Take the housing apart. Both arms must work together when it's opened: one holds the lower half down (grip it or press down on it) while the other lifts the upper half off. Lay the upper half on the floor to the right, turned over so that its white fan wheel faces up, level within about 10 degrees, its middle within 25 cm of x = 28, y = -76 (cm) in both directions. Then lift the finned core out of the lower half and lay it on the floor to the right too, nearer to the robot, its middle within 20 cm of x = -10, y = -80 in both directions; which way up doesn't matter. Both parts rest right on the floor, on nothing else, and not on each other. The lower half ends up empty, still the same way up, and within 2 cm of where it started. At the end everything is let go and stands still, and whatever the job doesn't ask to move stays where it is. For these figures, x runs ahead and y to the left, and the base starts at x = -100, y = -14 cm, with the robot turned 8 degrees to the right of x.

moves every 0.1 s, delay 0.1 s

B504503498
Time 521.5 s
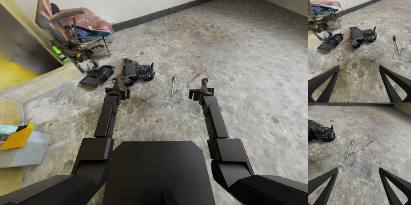C560 R578629348512554584599484497099e581607231 L442630350494554584599512499099e434607233

B508506498
B512509497
B515511497
B516512497
B517512497
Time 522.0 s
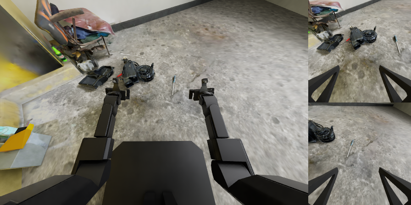C560 R578632354512554584599484496099e581609236 L442633356495554584599512499099e434609238

B517512497
B517512497
B517512497
B516512497
B516512496
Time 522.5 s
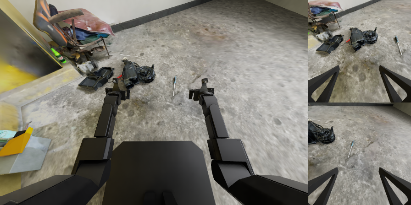C560 R577628353512554584599484496099e580605235 L441629355494554584599512499099e433606237

B516512496
B517512497
B517512497
B517512497
B517512497
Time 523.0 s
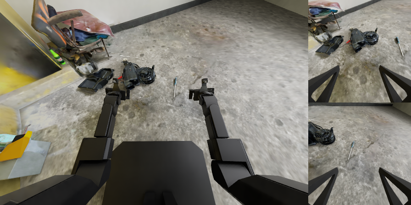C560 R580628351512554583599484496099e583606234 L444629354495554584599512499099e436606236

B517512496
B516512496
B516513497
B516513497
B517513497
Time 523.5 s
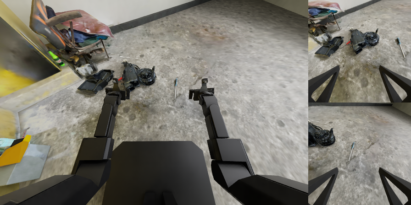C560 R575633353512554583599484496099e577610236 L439633357495554584599512498099e430610239

B517512497
B517512497
B517512496
B517512496
B516512496
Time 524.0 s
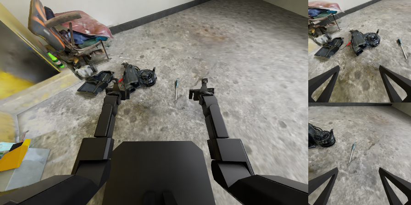C560 R578627348511554584599484497099e582605231 L442628349494553584599512500099e435605231

B516512497
B516512497
B516512497
B517512497
B517512497
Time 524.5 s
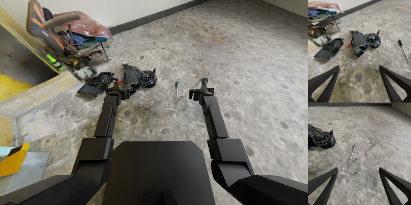C560 R576629350511554584599484497099e580607233 L440630351494553584599512500099e433607233

B517512497
B517513497
B517513496
B517513496
B517512496
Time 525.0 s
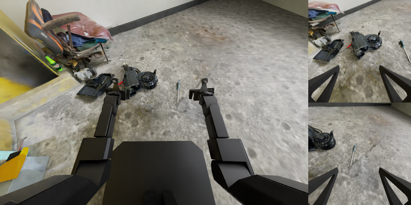C560 R578626349512554584599484496099e581604232 L442627351494553584599512499099e434604233

B516512497
B516512497
B516512497
B516512497
B517512497
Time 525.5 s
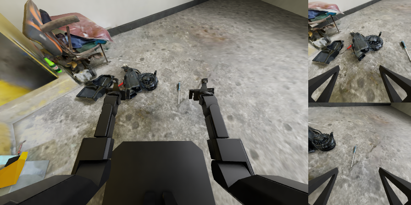C560 R578629349512554583599484496099e581606231 L442630351495553584599512499099e434607234

B517512497
B517512497
B517513496
B516513496
B516513496
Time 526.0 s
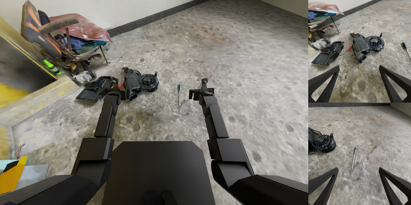C560 R574630350512554584599484497099e578607233 L438630352494553584599512499099e430607234

B516512497
B517512497
B517512497
B517512497
B517512497
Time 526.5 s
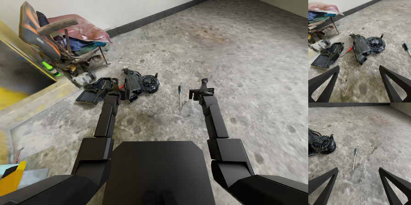C560 R577629351511554584599484497099e581607234 L441630352494553584599512500099e434607234

B516512496
B516512496
B516512497
B516512497
B517513497
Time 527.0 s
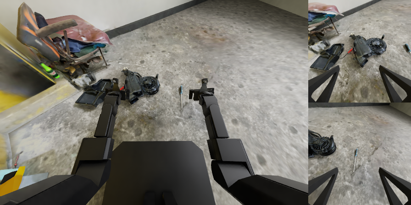C560 R580634349512554583599484496099e583611231 L444635351494553584599512499099e436612233

B517513497
B517513497
B517512496
B517512496
B516512497
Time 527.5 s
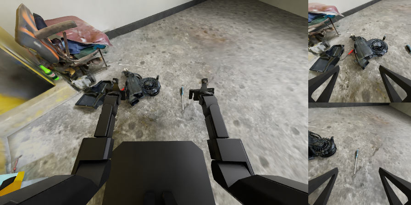C561 R578631347511554584599484497099e582608229 L442632348494553584599512500099e435609230

B516512497
B516512497
B516512497
B517512497
B517512496
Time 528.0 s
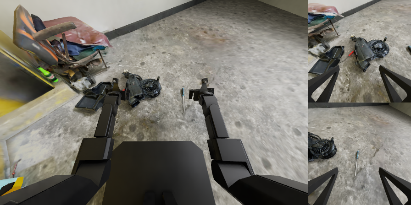C560 R574626351512554584599484497099e578604233 L438627352494553584599512499099e431604235

B517513496
B517513496
B517513497
B516512497
B516512497
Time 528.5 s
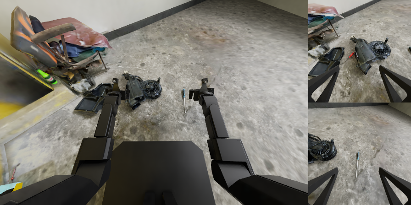C561 R577635349510554584599484498099e583612232 L441636349493553584599512501099e435613231

B516512497
B516512497
B517512497
B517512496
B517512496
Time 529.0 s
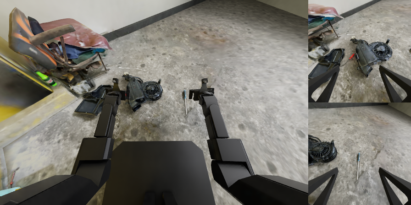C560 R576630350511554584599484497099e580607233 L440631351494553584599512500099e433608234

B517513496
B516513497
B516513497
B516512497
B517512497
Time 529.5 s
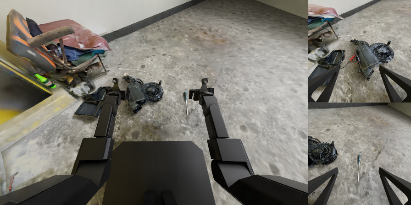C560 R577625351512554584599484497099e581602234 L441625353494553584599512499099e434602235

B517512497
B517512497
B517512497
B516513497
B516513496
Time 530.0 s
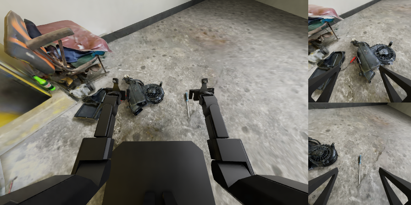C560 R577629350512554584599484497099e581606233 L442630352494553584599512499099e434607234

B516513496
B516512496
B517512497
B517512497
B517512497
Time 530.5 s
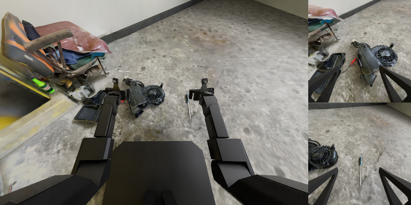C560 R576628352512554584599484496099e580606234 L441629354494553584599512499099e433606236

B517512497
B516512497
B516512497
B516513496
B516513496
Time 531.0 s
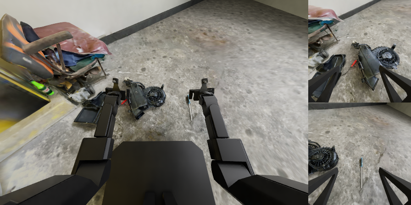C560 R578628350511554584599484497099e583606232 L442629351494553584599512500099e435606233

B517513497
B517512497
B517512497
B517512497
B516512497
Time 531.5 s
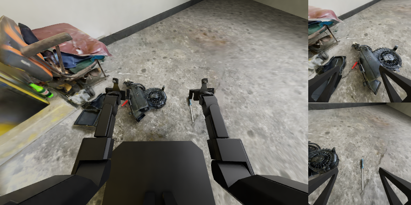C560 R578626349511554584599484497099e582603231 L442627349494553584599512500099e435604231

B516512496
B516512496
B516512497
B517513497
B517513497
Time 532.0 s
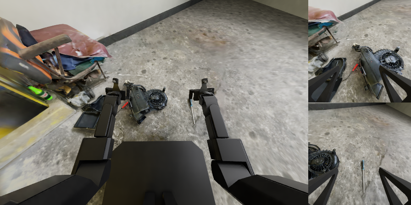C560 R577630352511554584599484498099e581607234 L441631352493553584599512500099e434608234

B517513497
B517513496
B516512497
B516512497
B516512497
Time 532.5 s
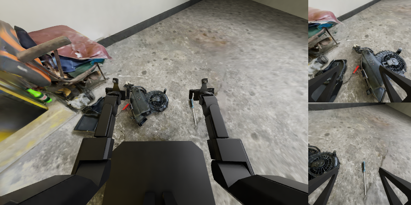C560 R576628352510554584599484498099e581606234 L440629352493553584599512501099e433606234

B516512496
B517512496
B517512497
B517512497
B516513497
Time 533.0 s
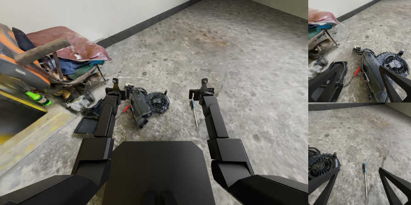C561 R578630351511554584599484498099e583607234 L442631351493553584599512501099e435608234

B516513497
B516513496
B516512497
B517512497
B517512496
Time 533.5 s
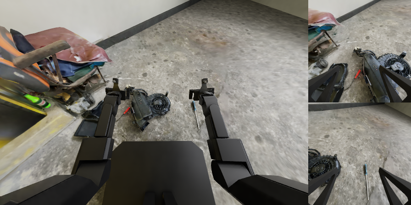C560 R580628352512554583599484496099e583606235 L444629354495553584599512499099e435606237

B517512496
B517513497
B516513497
B516513497
B512509498
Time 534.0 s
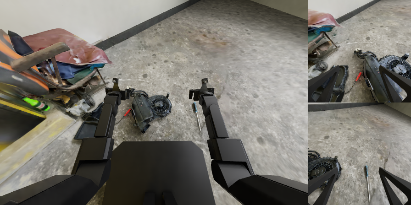C560 R577631350511554584599484497099e581608232 L441632351494553584599512500099e434609233

B508506498
B505504499
hold
hold
hold
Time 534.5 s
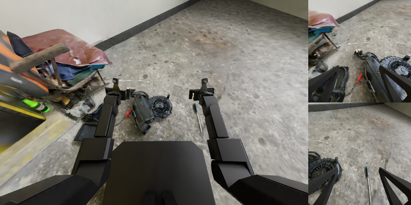C560 R579627356511554584599484497099e583604239 L443628356494553584599512500099e436605239

hold
R497499501500499500500e500500501
R489496506502496500500e502499505
R477491511504493499500e504498509
R462487516505489499500e506496515
R452479521508485499500e510494522
R446476521509482498500e512492526
R438478517509480497500e513490528
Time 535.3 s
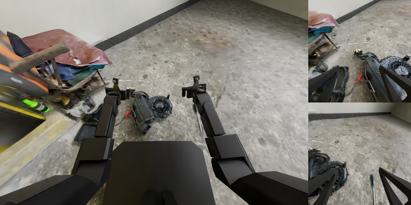C560 R562621361496546589598483513099e585603244 L443628356494553584599512500099e436605239

R430479511509477498500e513489531
R426484504509475497500e513487532
R428489496508475497500e513485533
R429496487506474496500e513483534
R432502479506474495500e513481534
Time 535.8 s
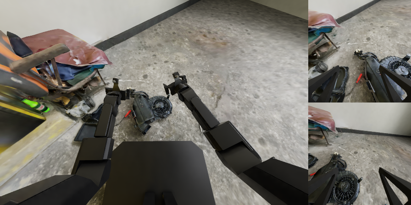C560 R524611362459530586584477549099e590597259 L443628356494553584599512500099e436605239

R438508471505474495500e512480533
R447516463503474495500e512479531
R458523458501475494500e512478530
R469530455500476493500e511477529
R480533454499477493500e510477527
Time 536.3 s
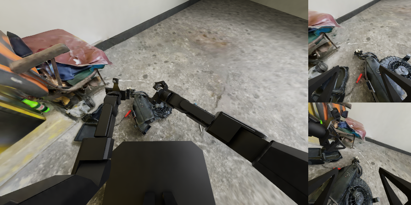C560 R494615343425526560553469579099e595588274 L443628356494553584599512500099e436605239

R491536454498479493500e509477524
R502537457497482493500e509478521
R510538459496484492500e508479519
R516536462496486492500e507480516
R521533467496488492500e507482514
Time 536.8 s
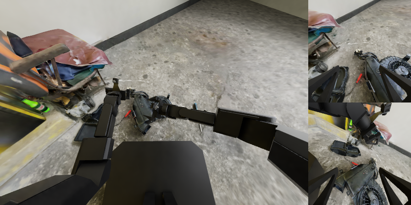C560 R489630319411535530519470593099e598578285 L443628356494553584599512500099e436605239

R524530472495490493500e506484512
R524525478496492494500e506486510
R523521485497494494500e505488508
R519515490498496496500e504491506
R515510497499499497500e503494504
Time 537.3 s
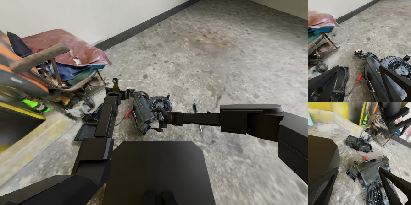C560 R497641304410543511501476597099e600572290 L443628356494553584599512500099e436605239

R510507502e503496502
R507503505
R506502506
R506502506
R506502506
R506502506
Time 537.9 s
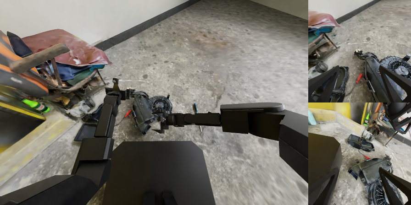C560 R499642303411544510500478597099e600571290 L443628356494553584599512500099e436605239

R505502504
R503502501
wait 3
R501508501e500507501 L500507500e500507500
R501515500e500514501 L500514500e500514500
R500521500e500521500 L500521500e500521500
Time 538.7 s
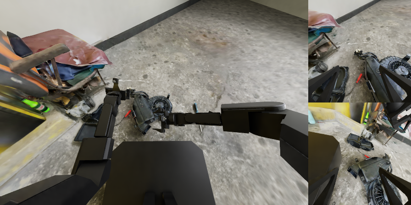C560 R500643304411545511500477597099e600571291 L443628356494553584599512500099e436605239

R499526500e500527500 L500527500e500527500
R499531500e500532500 L500532500e500531500
R499534500e500535500 L500535500e500535500
R499538499e500539500 L500539499e500539500
R496538498e500542501 L499544499e499543500
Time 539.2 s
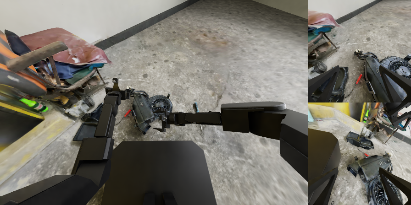C560 R501646301412546512501476597099e599572285 L442630353494552585599512499099e434607234

R495538497e501545501 L497545498e498546500
R492539494e501547503 L498545498e498550500
R490538494e501549505 L500544498e498554500
R490537495e503549507 L501544498e498558500
R491537495e505551508 L502544499e497562500
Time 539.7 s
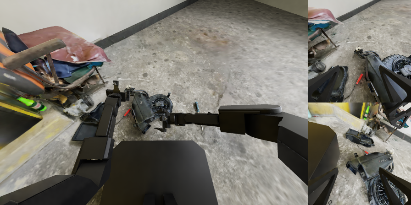C560 R500652300412546512501476597099e596576282 L439636350493552585599513500099e433608232

R491538494e506552509 L502544499e496566500
R491531495e508547510 L501537499e495563500
R491524494e509541512 L502530498e495560500
R490526495e510544512 L502531499e494563500
R491524495e510541512 L502527501e494560500
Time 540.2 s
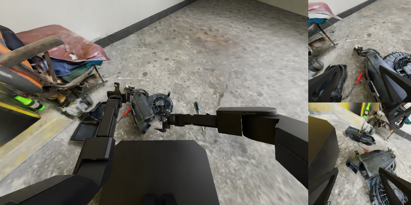C560 R506656297413547513502476597099e601578277 L445640347494553584599513499099e439609229

R491527495e510545512 L502532500e494564500
R490524494e510542512 L502529500e494561500
R490528494e510546512 L502533500e494565500
R490525494e510543512 L502530500e494562500
R491522494e510540512 L501528499e494559500
